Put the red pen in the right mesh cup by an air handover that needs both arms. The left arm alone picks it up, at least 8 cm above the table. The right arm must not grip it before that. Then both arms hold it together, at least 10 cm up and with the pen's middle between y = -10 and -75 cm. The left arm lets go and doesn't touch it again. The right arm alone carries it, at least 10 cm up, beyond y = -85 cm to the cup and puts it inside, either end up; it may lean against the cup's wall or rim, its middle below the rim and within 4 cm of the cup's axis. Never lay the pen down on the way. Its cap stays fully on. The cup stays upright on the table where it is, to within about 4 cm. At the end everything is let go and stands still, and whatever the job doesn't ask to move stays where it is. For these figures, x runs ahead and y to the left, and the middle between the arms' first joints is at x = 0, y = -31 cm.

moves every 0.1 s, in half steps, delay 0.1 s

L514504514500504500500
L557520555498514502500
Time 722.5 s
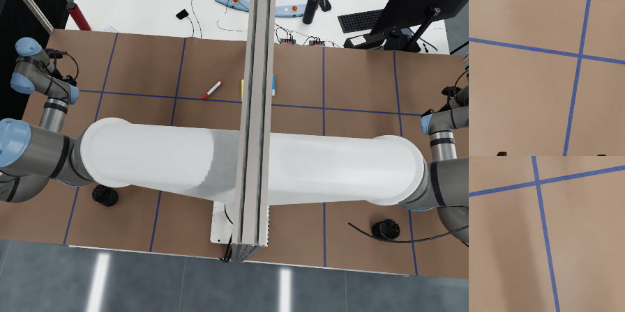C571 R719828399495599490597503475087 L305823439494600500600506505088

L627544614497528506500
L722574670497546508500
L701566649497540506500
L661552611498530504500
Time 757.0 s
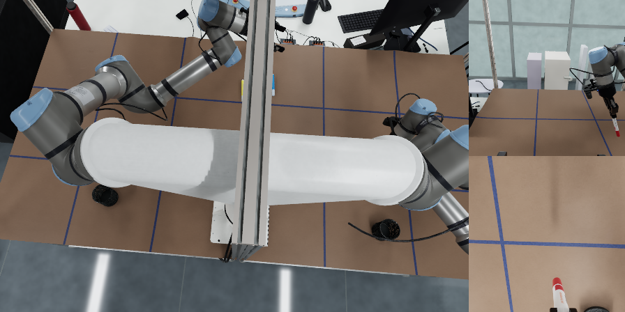C571 R656825351484591463599512488016 L548743447590543493492500400088

R587476306482494486490
R580466317482494486490
R571458336484494486490
R559456358484494488490
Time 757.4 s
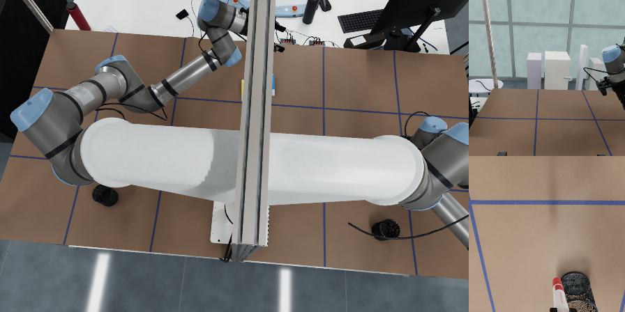C571 R666822329490589456599506490016 L548743447590543493492500400088

R548456381487494490490
R537462407489496491490
R528470434493496493490
R519480457496498497490
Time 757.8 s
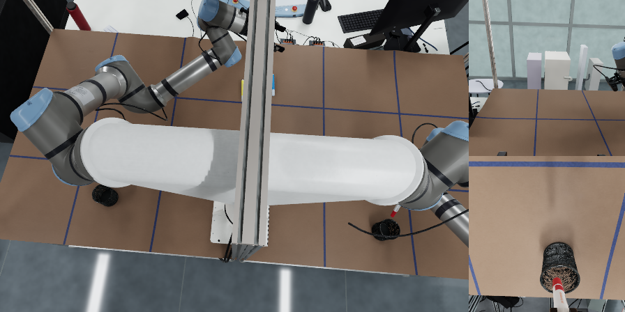C571 R672817315495587451600501492016 L548743447590543493492500400088

R511488474
R506494485
R503498492
R503498496
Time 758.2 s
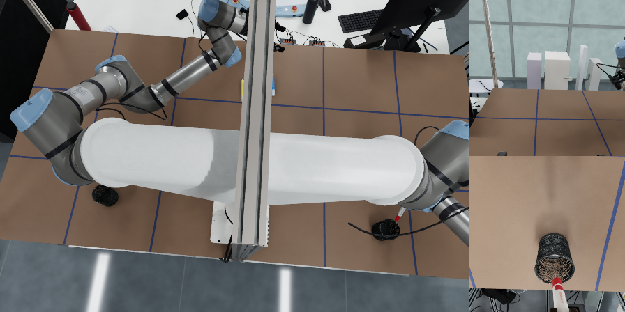C571 R673816313496587451600501492016 L548743447590543493492500400088

R502500496
R502500498
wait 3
R500512496
R499524494
R501534492
R501542490
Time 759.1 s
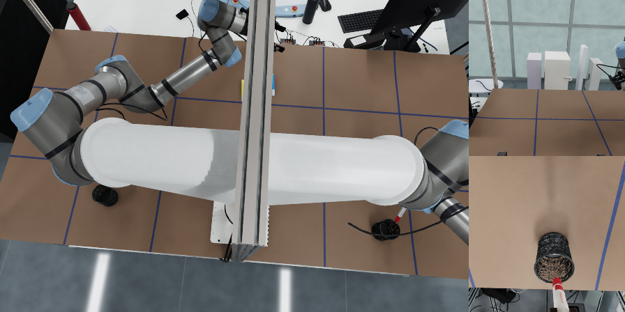C571 R673818312496587450600500492016 L548743447590543493492500400088

R501546488
R499548488
R499546488
R499546488
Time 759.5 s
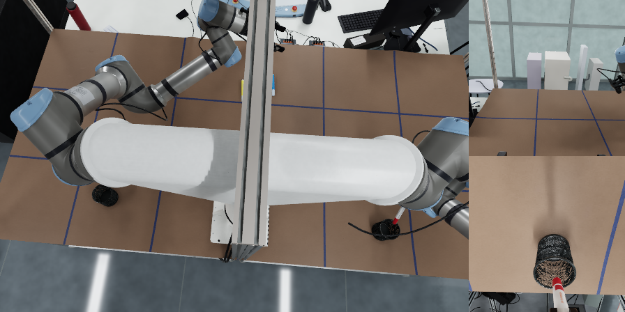C571 R673823311496587450600500492016 L548743447590543493492500400088

R501544488
R500546486
R500546486
R498548486
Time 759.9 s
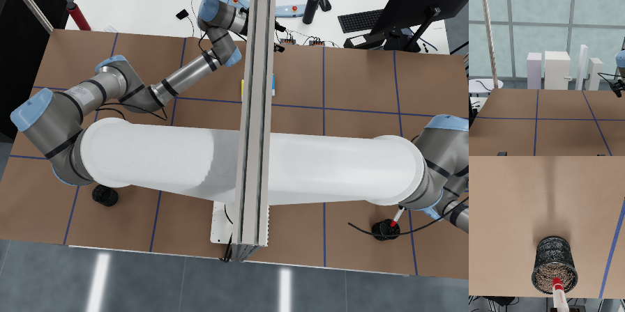C571 R673828309496587450600500492016 L548743447590543493492500400088

R496548486
R496548486
R496548486
R496548486
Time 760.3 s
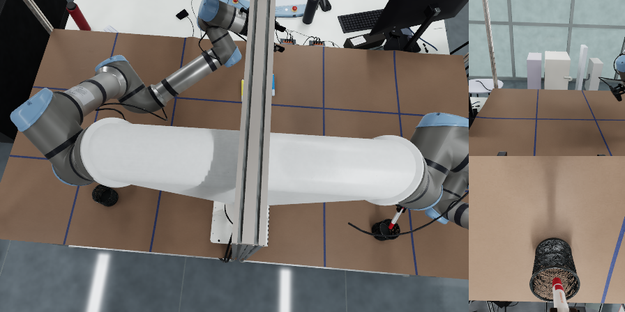C571 R673834307496587450600500492016 L548743447590543493492500400088

R496548484
R496548484
R496548482
R496548482
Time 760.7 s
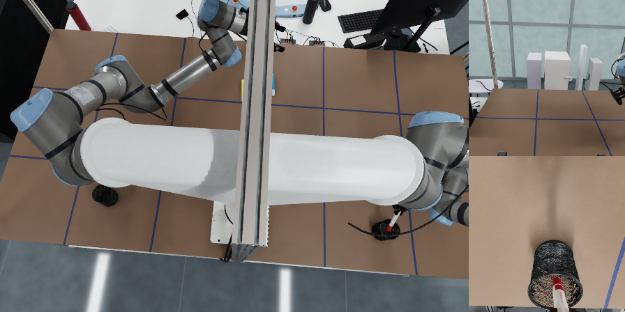C571 R673839305496587450600500492016 L548743447590543493492500400088

R494548483
R494548483
R494546483
R494544483
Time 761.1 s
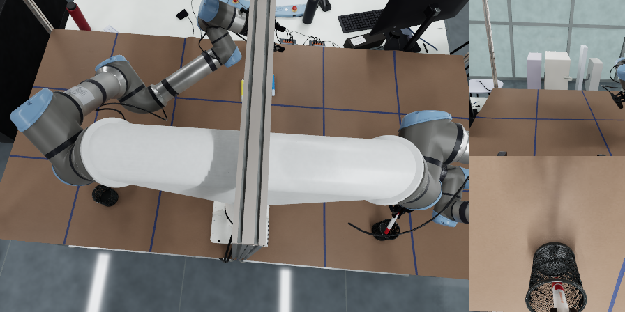C571 R672845302496587450600500492016 L548743447590543493492500400088

R496544480
R495544478500500500490
R496538482
R494528487500500500527
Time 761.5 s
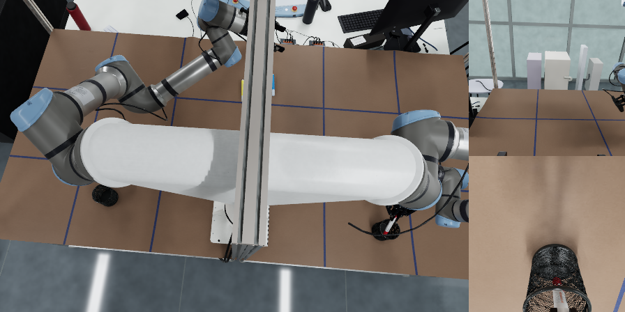C571 R672850300496587450600500492016 L548743447590543493492500400088

R495518493500500500527
R496510497500500500527
R496506498500500500527
R496504500500500500519
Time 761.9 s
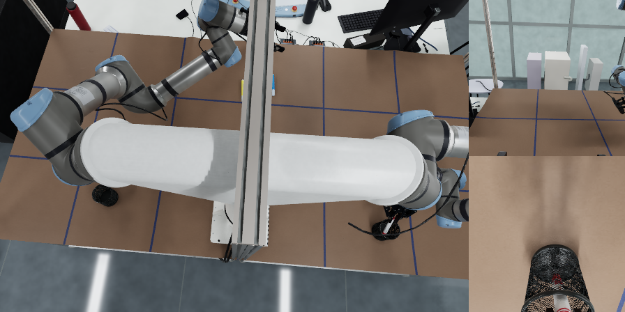C571 R672852299497586450600499493040 L548743447590543493492500400088

R496504500
R496502502
hold
hold
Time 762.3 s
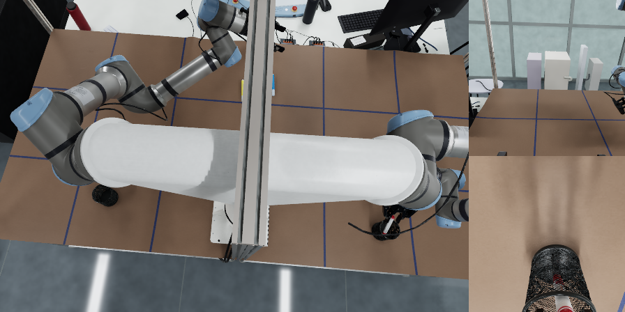C571 R672852299497586450600499493043 L548743447590543493492500400088

hold
hold
hold
hold
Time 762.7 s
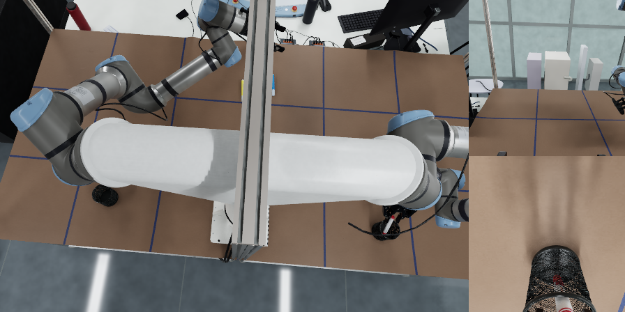C571 R672852299497586450600499492043 L548743447590543493492500400088

R500492504500500500540
R501484508500500500540
R502464520500500500540
R506446530500500500540
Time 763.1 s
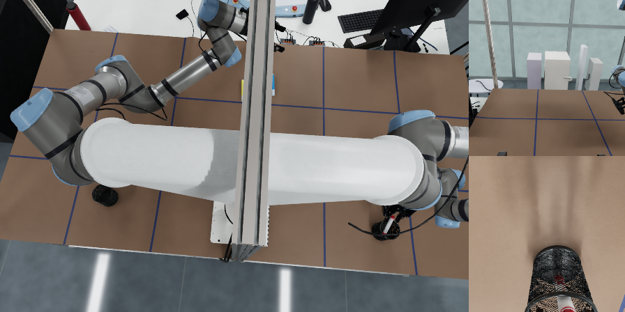C571 R671851300496587450600500493057 L548743447590543493492500400088

R509428539500500500530
R508416545500500500515
R508408549
R506404552
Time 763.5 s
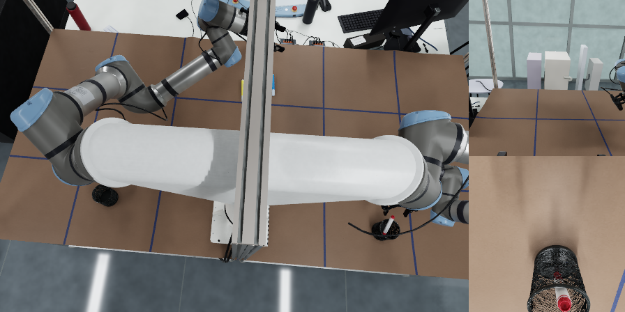C571 R672843305497587450600500493086 L548743447590543493492500400088

R506414546
R505424538
R503446526
R504466514
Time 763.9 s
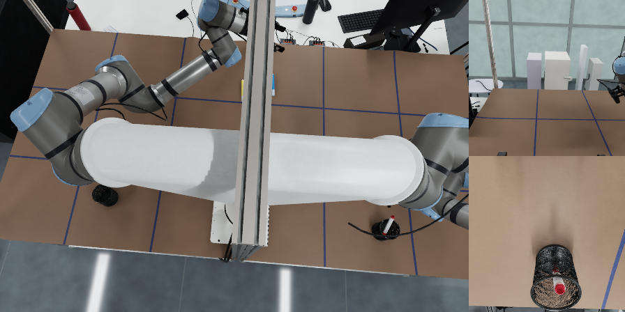C571 R672833311497587450600500493087 L548743447590543493492500400088

R503482506
R504490502
R504496500
hold
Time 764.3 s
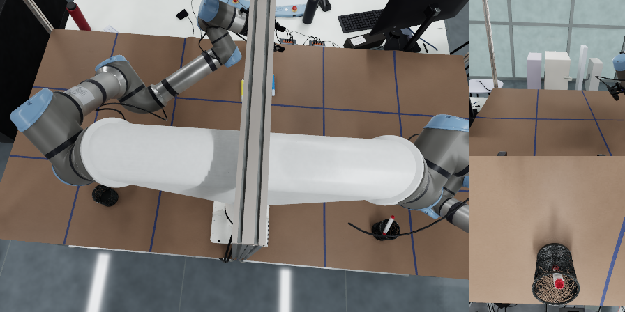C571 R672831312496587450600500493087 L548743447590543493492500400088

hold
hold
hold
hold
